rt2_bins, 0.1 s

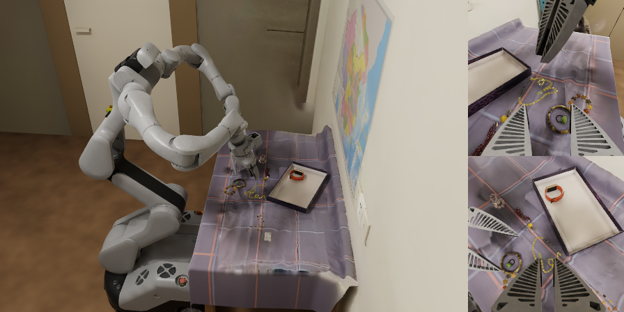R 465 -39 118, 27 28 -92, 71 -71 0, 24. L 416 60 69, 27 -67 -69, -92 -38 1, 79. Camera 539 -1547 1255, -9 82 -56, 99 11 0

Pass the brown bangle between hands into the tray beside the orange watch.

0 128 128 128 128 128 128 204 123 127 126 128 127 124 85
